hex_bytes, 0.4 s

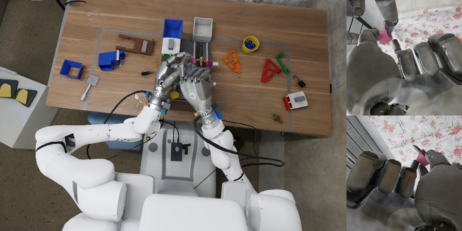R 62 664 321, 17 13 98, 35 92 -18, 17, tips -58 -148 234, -57 -176 236, -29 -143 139, -8 -144 134, 11 -149 126. L 55 672 326, 86 -49 14, 9 42 90, 31, tips -65 146 221, -64 187 222, -33 153 124, -12 156 120, 8 161 112. Camera 1037, 0 98 20, 100 0 0

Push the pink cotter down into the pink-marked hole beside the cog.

800800800800800800FFF8008008008008008008008008008008008008008008008008017FB800800800AF0800800800800800800800800800800800800800800800
